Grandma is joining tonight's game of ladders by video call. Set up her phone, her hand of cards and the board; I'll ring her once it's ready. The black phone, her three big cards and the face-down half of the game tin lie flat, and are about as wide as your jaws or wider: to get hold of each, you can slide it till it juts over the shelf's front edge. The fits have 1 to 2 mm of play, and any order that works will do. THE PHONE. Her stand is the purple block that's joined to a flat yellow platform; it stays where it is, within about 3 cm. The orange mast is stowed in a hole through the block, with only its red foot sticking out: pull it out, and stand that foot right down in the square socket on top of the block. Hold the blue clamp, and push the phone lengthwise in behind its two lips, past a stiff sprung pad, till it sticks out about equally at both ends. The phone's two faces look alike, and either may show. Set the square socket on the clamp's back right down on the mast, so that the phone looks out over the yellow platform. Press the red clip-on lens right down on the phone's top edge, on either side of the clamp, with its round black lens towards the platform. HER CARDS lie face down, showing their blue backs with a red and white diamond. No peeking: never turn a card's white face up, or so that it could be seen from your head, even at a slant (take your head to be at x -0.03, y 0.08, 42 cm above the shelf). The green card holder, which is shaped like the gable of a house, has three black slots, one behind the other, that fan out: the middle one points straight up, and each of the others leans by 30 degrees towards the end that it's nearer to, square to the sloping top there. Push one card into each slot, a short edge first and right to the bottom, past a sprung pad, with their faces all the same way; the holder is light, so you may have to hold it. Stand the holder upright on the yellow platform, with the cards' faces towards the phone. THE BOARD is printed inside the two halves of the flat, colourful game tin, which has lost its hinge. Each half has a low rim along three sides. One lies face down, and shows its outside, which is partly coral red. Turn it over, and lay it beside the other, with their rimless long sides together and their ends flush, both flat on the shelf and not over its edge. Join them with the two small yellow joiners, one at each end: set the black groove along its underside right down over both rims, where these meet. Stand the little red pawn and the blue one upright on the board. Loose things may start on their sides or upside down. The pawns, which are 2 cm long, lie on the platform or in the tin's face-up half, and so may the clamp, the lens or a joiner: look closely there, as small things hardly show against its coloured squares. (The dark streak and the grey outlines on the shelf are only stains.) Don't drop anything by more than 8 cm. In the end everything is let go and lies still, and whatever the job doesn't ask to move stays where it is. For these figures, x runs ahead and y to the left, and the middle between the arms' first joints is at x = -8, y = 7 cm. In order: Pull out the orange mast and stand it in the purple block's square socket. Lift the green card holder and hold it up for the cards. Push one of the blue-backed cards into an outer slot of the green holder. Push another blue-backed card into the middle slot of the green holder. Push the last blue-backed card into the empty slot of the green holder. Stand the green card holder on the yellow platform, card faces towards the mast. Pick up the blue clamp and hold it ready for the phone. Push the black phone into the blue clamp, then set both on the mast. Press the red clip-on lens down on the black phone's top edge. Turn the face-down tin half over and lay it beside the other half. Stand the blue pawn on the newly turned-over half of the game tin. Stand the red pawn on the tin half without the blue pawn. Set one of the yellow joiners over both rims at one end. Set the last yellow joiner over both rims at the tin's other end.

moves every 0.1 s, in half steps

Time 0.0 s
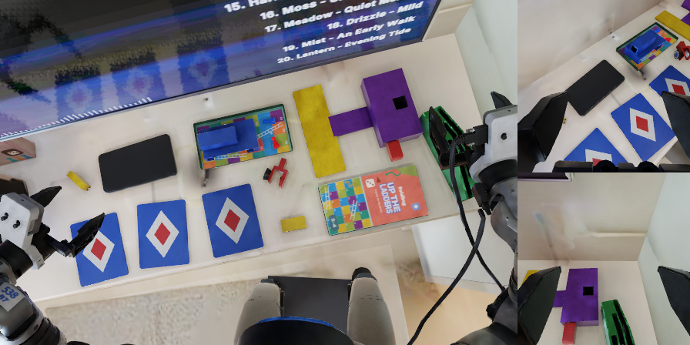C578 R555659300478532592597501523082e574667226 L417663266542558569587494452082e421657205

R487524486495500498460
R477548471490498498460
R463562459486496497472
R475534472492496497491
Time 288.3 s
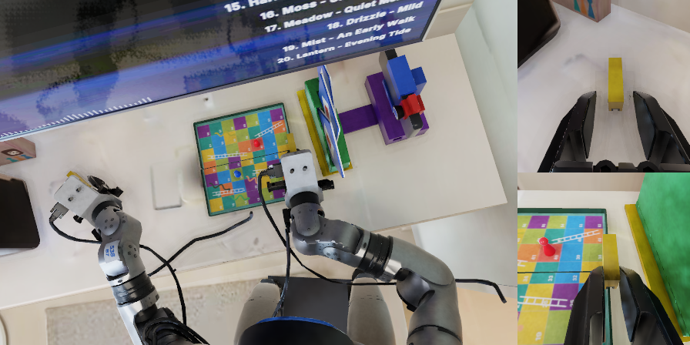C578 R495704294483549585598500520012e545680238 L393708280432550554563501578032e439688215

L492500508503500501467
L496498506503500501467
L500496504503500501482
L499498503502500499489
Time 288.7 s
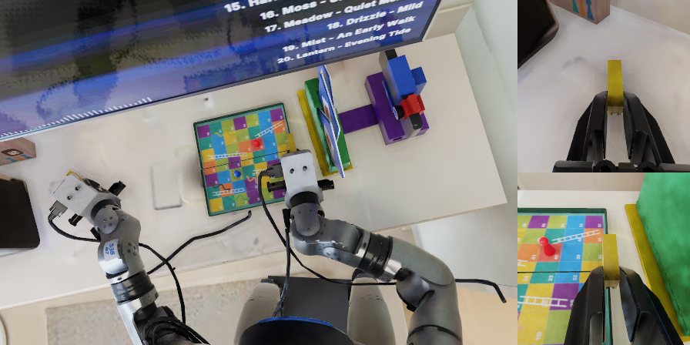C578 R495704294483549585598500520012e545680238 L393708281432550554563501578012e439688215

L499498503502500499489
L499498503502500499489
hold
hold
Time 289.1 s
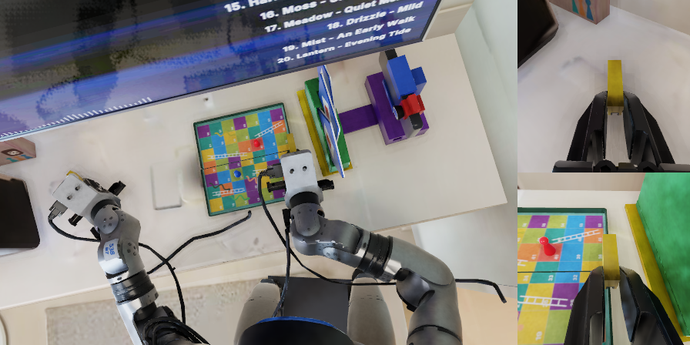C578 R495704294483549585598500520012e545680238 L393708281432550554563501578012e439688216

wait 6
R500506500
R500512500
R500512500
R500512500
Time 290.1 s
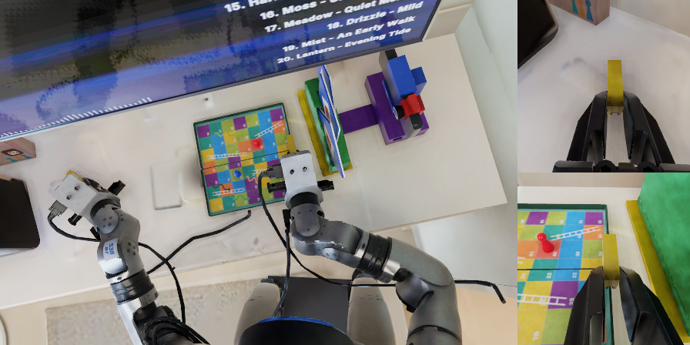C578 R495705294483549585598500520012e544681238 L392708281432550554563501578012e439688216

R500514500501500497490
R500512500
R500508500
R501508497
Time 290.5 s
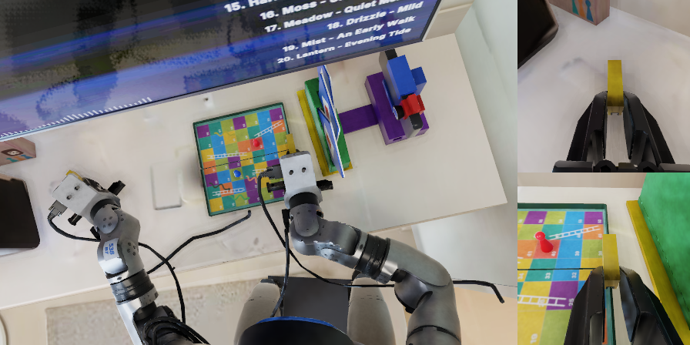C578 R495706294483548586598500520012e544681238 L392708281432550554563501578012e439688216

R500500500500500500490
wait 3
R500500500500500500515
R500498500499500498515
R500498500499500498512 L502472499
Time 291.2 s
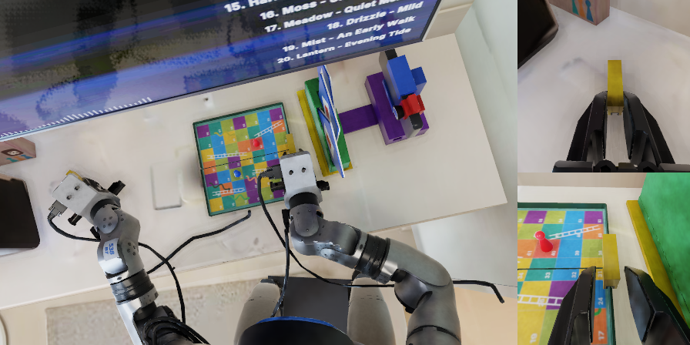C578 R495706294483548586598499520024e544681238 L392708281432550554563501578012e439688216

L506442500
R498492494 L538442501500512500490
R501490487 L567462504500522500490
R500488480 L585478505500528500490
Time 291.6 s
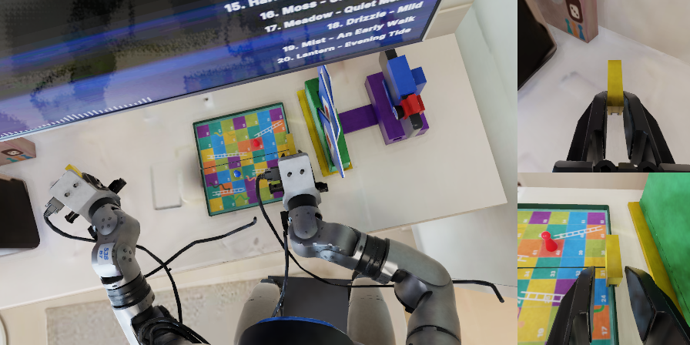C578 R494705293483548586598499520025e544681238 L397699282435548558567500574012e438687216

R503494486 L560492503497520499490
R508490477 L562496504497520499490
R510486467 L573498504497524497490
R510480457 L591496505497528499490
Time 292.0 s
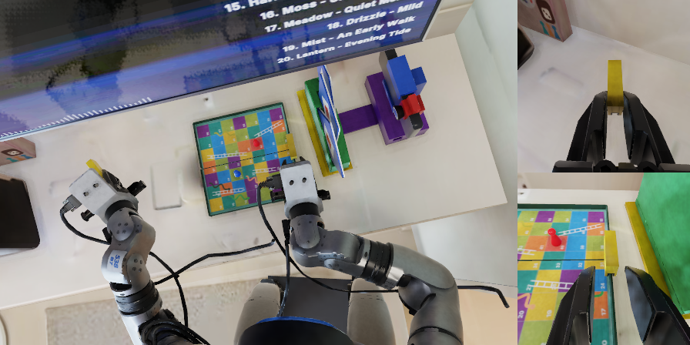C578 R495702289483548586598500520025e546681236 L410696283444548568577499564012e439689214

R506486467 L568498502497522499490
R502484469500496500500 L571506503496522500490
R502482469503492501500 L577512502496526500490
R500478465503490501500 L593514504497530497490
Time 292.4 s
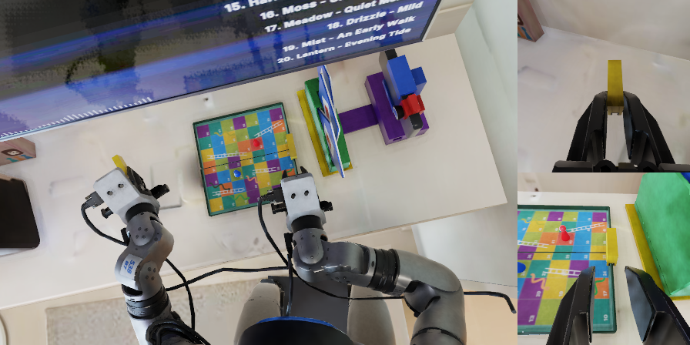C578 R495698284480546587597500522025e548682235 L422695284454548575585500553012e441690213

R502486473503492501500 L568512502497522499490
R499486472501492502500 L568518502497522499490
R501484471502492499500 L574524501496524500490
R501480467503490501500e508510483 L586528503497528497490
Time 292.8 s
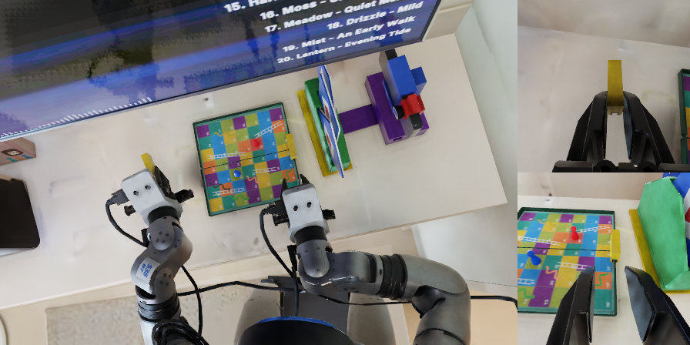C578 R495695279475544586596501527025e550682235 L434697285465549580591500541012e443692212

R499486472502492499500e506512482 L566520502497522499490
R502484480503494501500 L556520500497518499490
R501480487504494500500 L550520501499516498490e518510492
R502486484503494501500 L549522499499514498490
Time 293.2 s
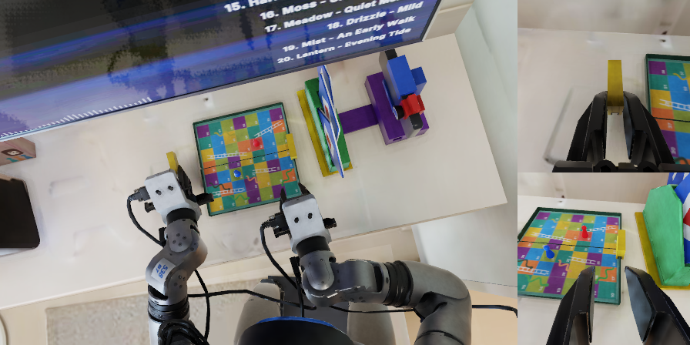C578 R494692275471542586595501532025e550683233 L443699286474549583595499530012e445693211

R505492485 L540518498498512501490
R503494486500498500500 L534514499498510501490
R503498488e498510486 L530512498497510499490
R502500490500498500500e497512484 L527512497499508498490
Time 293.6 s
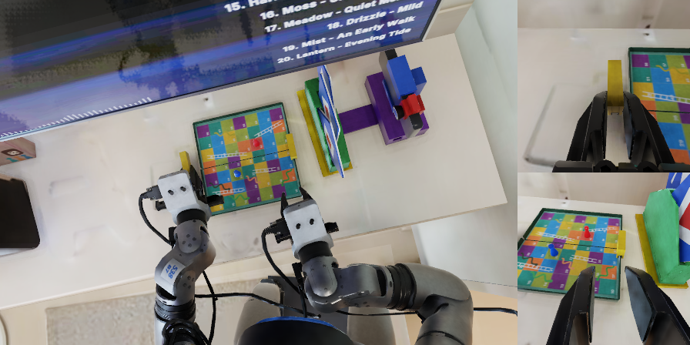C578 R495691273470542585594500533025e551683232 L448701286478549585597499525012e447693211

R503498492 L524512496497506499490
R502492495504498498500 L523512497499506498490
R501494493 L525512498497506499490
R501498493 L519510499
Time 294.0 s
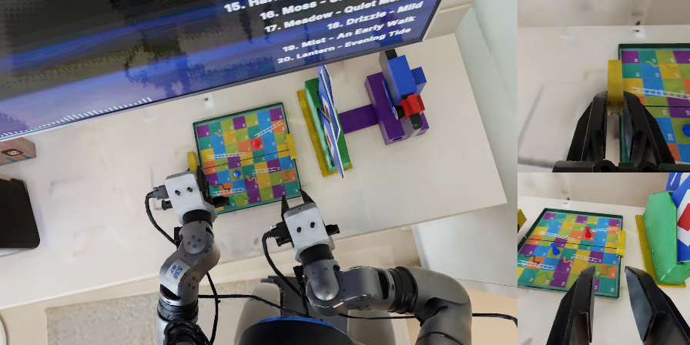C578 R495689272469541586594499534025e551684231 L451702286481549585598499522012e447694210

R500500496 L514508496
Re498508490 L508506499
R499504498e498508490 L507506497
R501502497 L507506497
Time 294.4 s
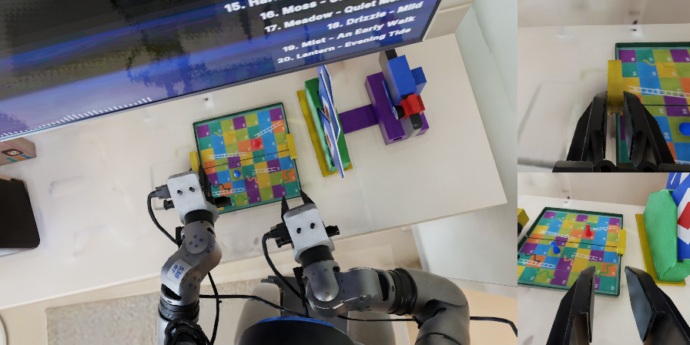C578 R495689272469542585594500534025e550685230 L451702286482549585598499521012e447694210

L507506497
L504506498
L502504499
hold
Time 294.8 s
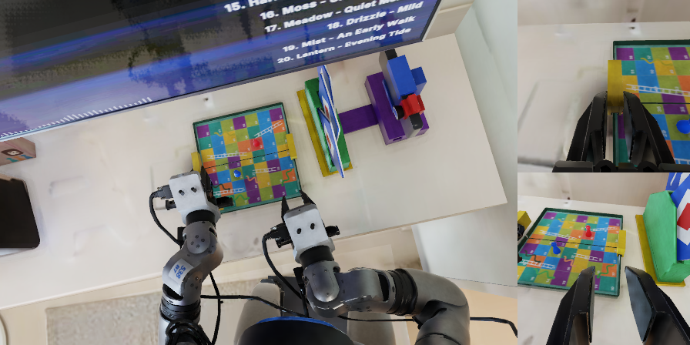C578 R495689272469542586594499534025e550685230 L452702286482549585598499521012e448694210

hold
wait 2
L501508497
L503512497
L503510497
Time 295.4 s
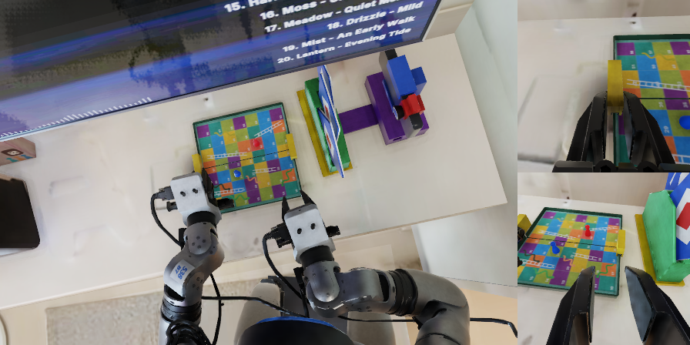C578 R495689272469542586594499534025e550685230 L452704286482550585598500521012e448694210

L502510499
L500512500
L501512502
L501512502
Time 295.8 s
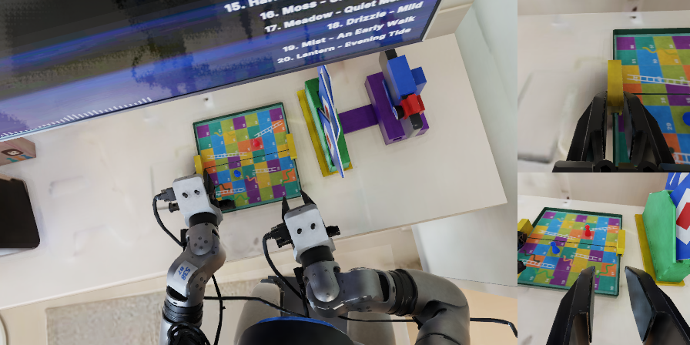C578 R495689272469542586594499534025e550685230 L452706285482550585598500521012e448694208

L501514502
L500512500
L500508500
L501508497
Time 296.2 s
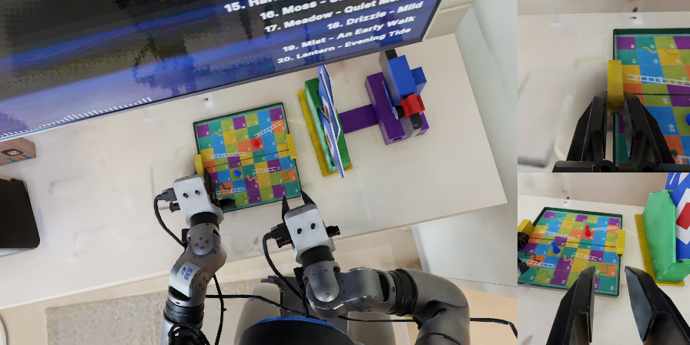C578 R495689272469542586594499534025e550685230 L452707286481548586598499522012e448694207

L501508497
L500508496
L500508496
L500508496
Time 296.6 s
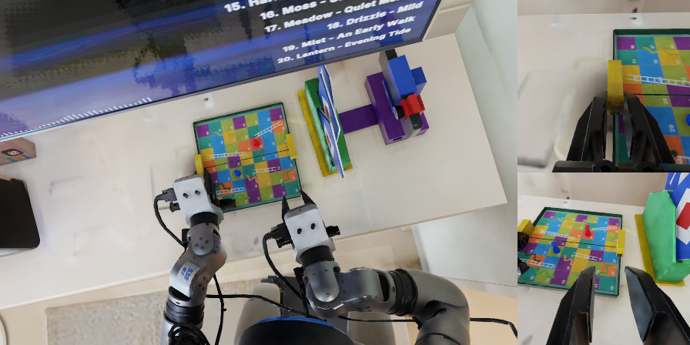C578 R495689272469542586594499534025e550685230 L452707286482548586598499522012e448694207

L501506497
L500500500500500500490
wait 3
L499502498
L497502497
L497502497500502500517
L497502497500502500517
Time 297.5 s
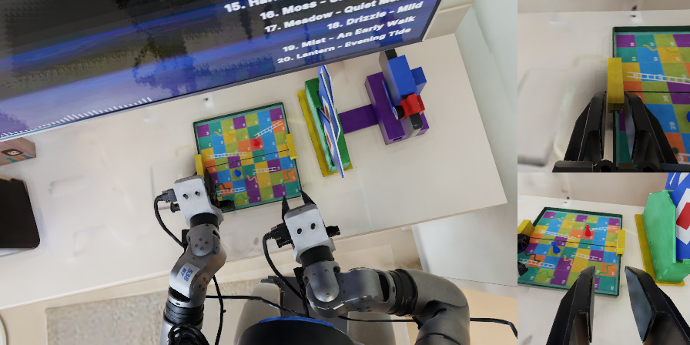C578 R495689272469542586594499534025e550685230 L452708285482549585598499521020e448694207

L497498499500500500513
L500492504
L501486493
L504480483
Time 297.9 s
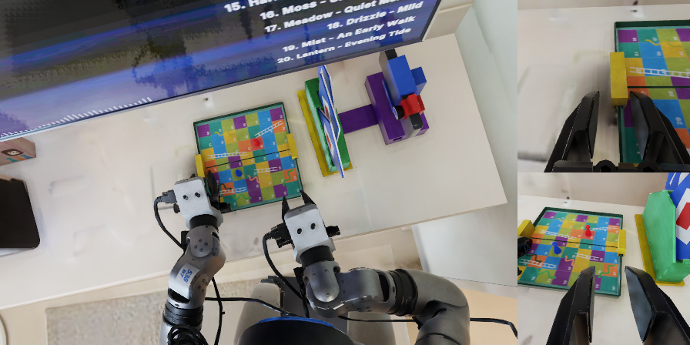C578 R495689272469542586594499534025e550685230 L452708284482550585598500520027e447694205

L508466462
L513454449
L512440456516516497500
L511434469524534496500
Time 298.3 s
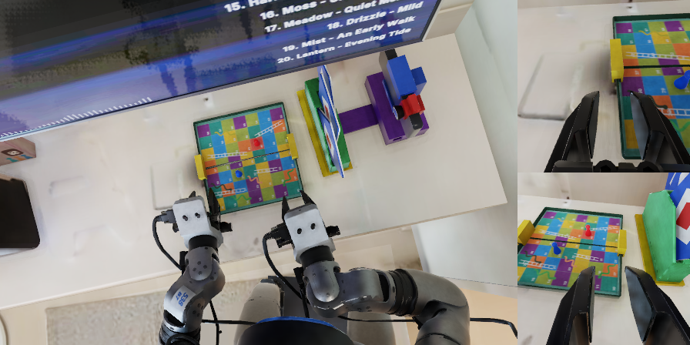C578 R495689272469542586594499534025e550685230 L453704275487550586599500515027e446692198

L507428482531544496500
L512420486534546492500
L510418487535548492500
L507418486536548493500
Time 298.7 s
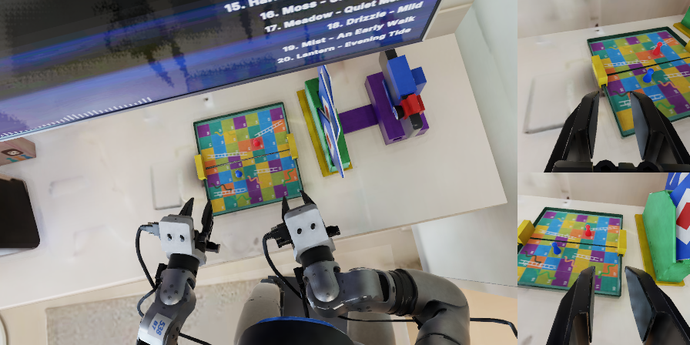C578 R495689272469542586594499534025e550685230 L455695270515538591599494486027e438683187

L503418486537546495500e474444459
L500422485536546498500e479452470
L502422484536546498500
L501422482535546496500
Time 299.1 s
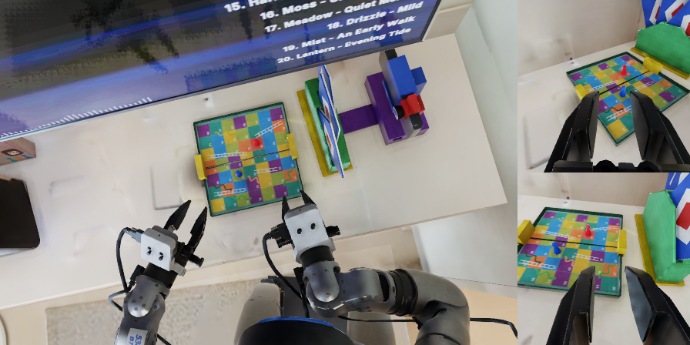C578 R495689272469542586594499534025e550685230 L457684267542522588590496458027e435676182

L499444487525530498500
L494466496515512500500
L496480502509502501500
L494486502506498500500
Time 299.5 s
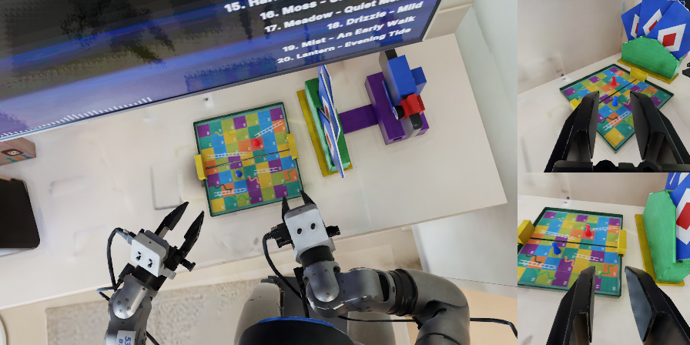C578 R495689272469542586594499534025e550685230 L457681266551516585586499449027e434674181

L496486502
L496486502
L496490502
L498494501
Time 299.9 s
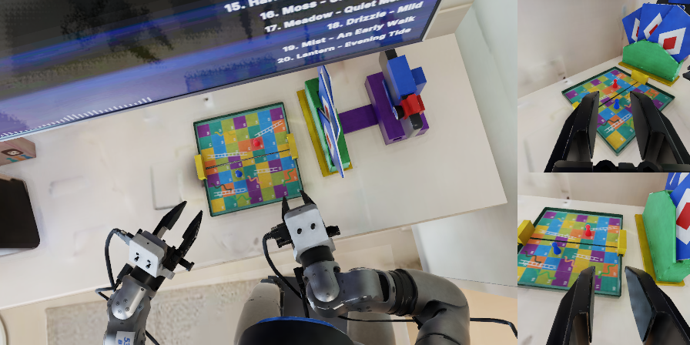C578 R495689272469542586594499534025e550685230 L456679266550514585586500449027e434674181

hold
hold
hold
hold
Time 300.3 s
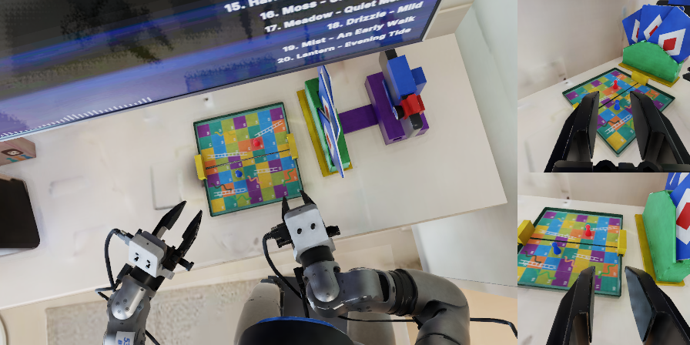C578 R495689272469542586594499534025e550685230 L456679266550513586586500449027e434674182

L521532498488514507473
L540564496477526512473
L553594493467534520486
L554602490465534526500
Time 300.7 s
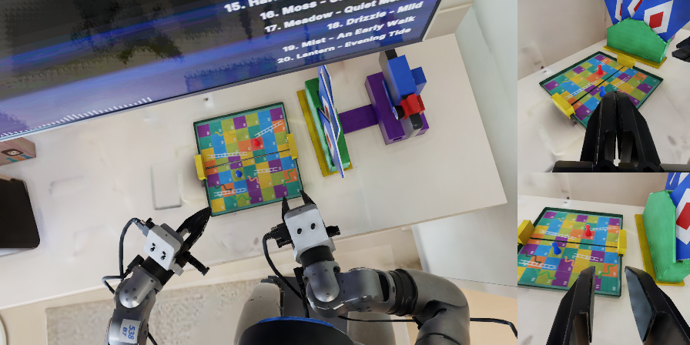C578 R495689272469542586594499534025e550685230 L463688266560527575578499438000e431674186

L554604490464534533500
L554602490465532536500
L533574490474520526500
L513544490484508513500
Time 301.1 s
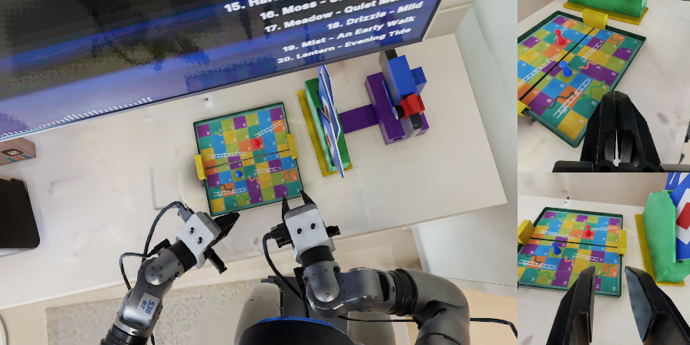C578 R495689272469542586594499534025e550685230 L471702264566548558567499425000e427673195

L500518494493502505500
L497508499
L498506501
hold
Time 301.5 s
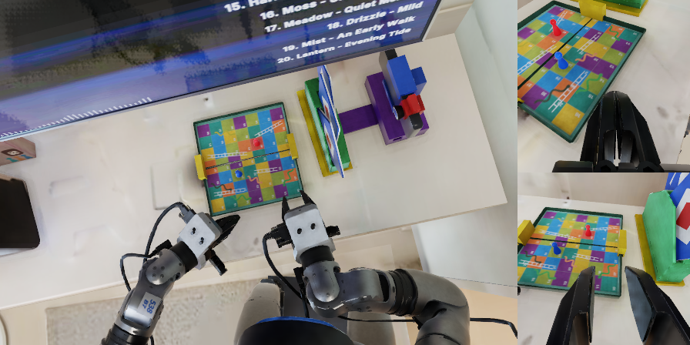C578 R495689272469542586594499534025e550685230 L471703264565550557567499425000e427673195

hold
hold
hold
L499512503
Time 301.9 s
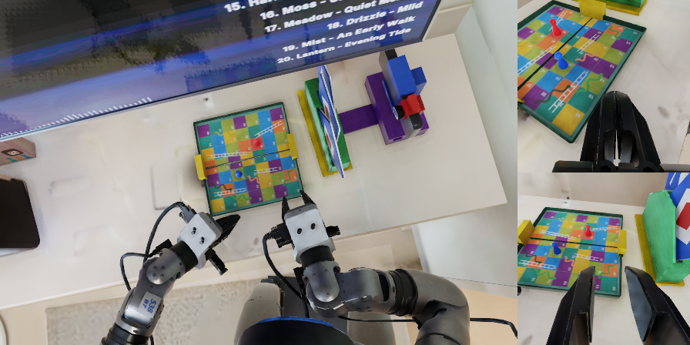C578 R495689272469542586594499534025e550685230 L471703264565550557566499425000e427673195

L499520503
L501524502
L501520502502500499500
L500518504
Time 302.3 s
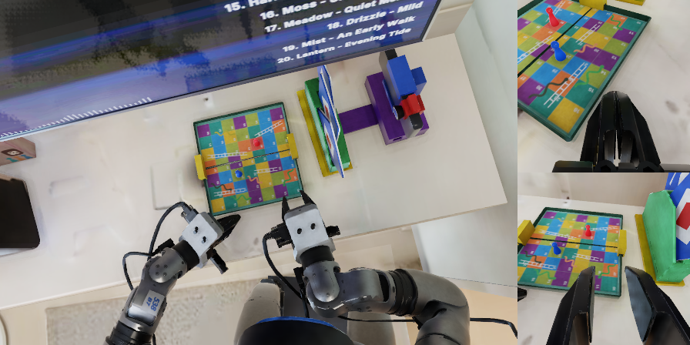C578 R495689272469542586594499534025e550685230 L471707264565551557566500425000e428675196

L500512504
L500506506
L501500508
L500500511
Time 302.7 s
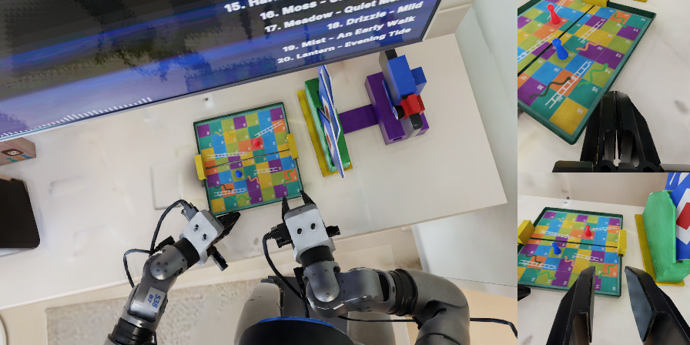C578 R495689272469542586594499534025e550685230 L470708266565550558566501425000e428676197

L500500511
L499500507
L502500504
hold
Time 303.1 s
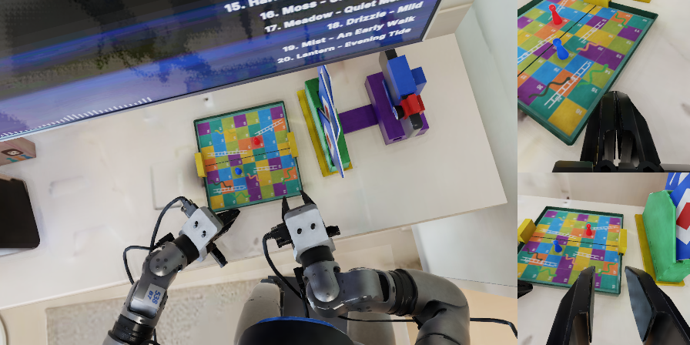C578 R495689272469542586594499534025e550685230 L470709267565550557566501425000e428676198

hold
hold
hold
L502494490
L503488481
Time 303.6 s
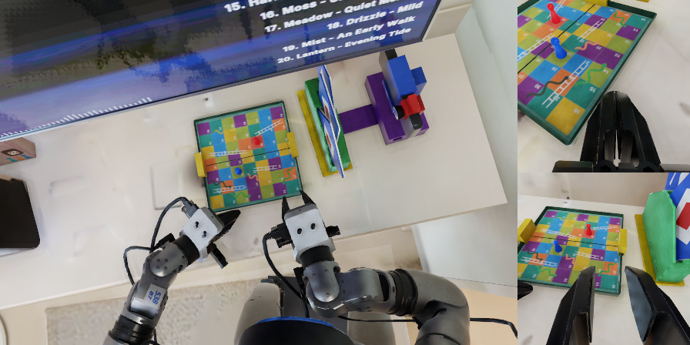C578 R495689272469542586594499534025e550685230 L470709266565551557566500425000e428676197

L505464476
L505442481
L493428483512494493533
L480426484519490483533
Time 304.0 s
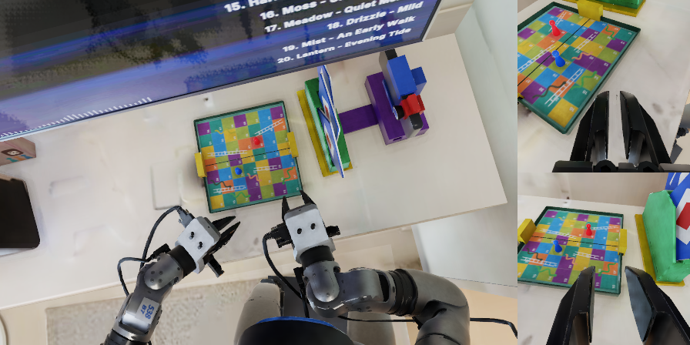C578 R495689272469542586594499534025e550685230 L470701262564548559568500426018e428672192

L469422487527486478523
L466418491531486476505
L465420489531486476500
L464420487530486474500
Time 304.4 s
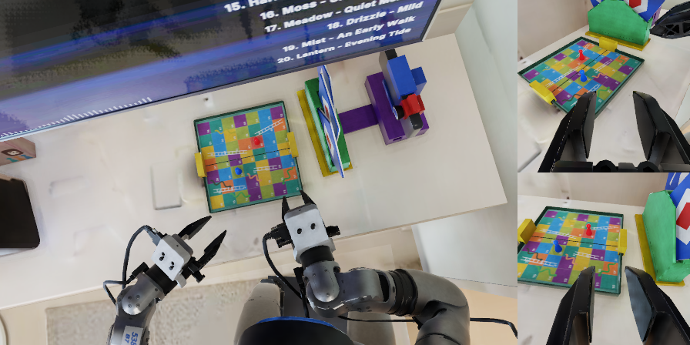C578 R495689272469542586594499534025e550685230 L464689259564529572575500433032e432671182

L476446490521492483500
L490472496511496491500
L497492499
L497496499
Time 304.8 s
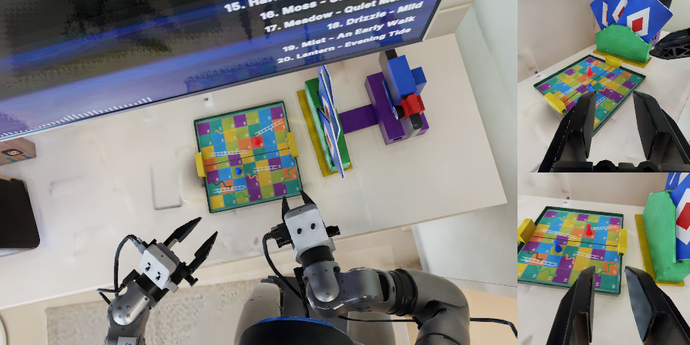C578 R495689272469542586594499534025e550685230 L462684259563520575576501435032e434671179

L497498497
hold
hold
hold
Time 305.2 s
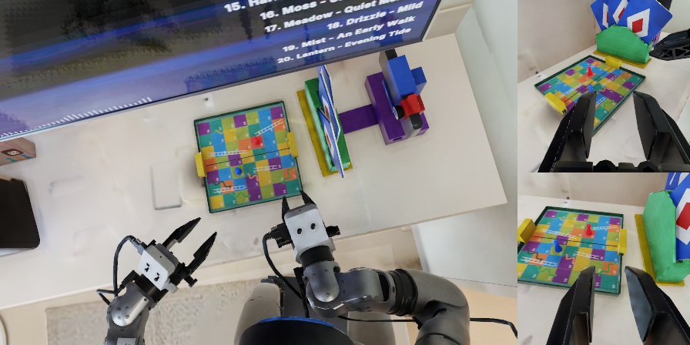C578 R495689272469542586594499534025e550685230 L462684258563520575576501435032e434671178

hold
hold
hold
hold
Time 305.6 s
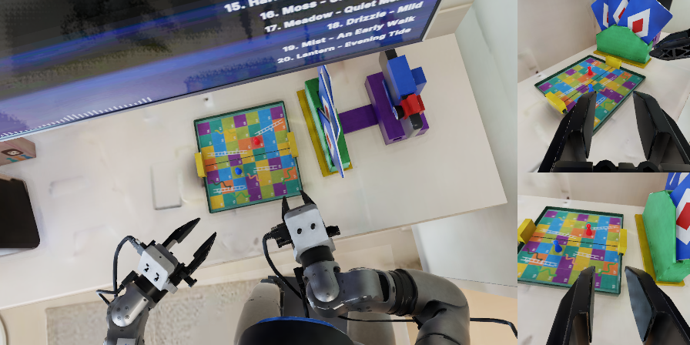C578 R495689272469542586594499534025e550685230 L461684258563520575576501435032e434671178

hold
hold
hold
hold
